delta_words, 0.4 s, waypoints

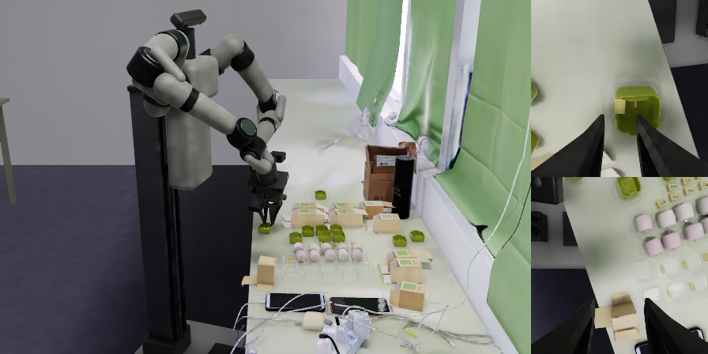R 19 631 1534, 13 91 40, 95 0 -32, 40. L 11 798 1766, 0 100 0, -90 0 44, 25. Base. Camera 844, 0 34 94, 100 0 0

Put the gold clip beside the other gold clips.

R right 1 near 1 tipnear 1 close 1 L down 8 away 2 open 1 B500500500
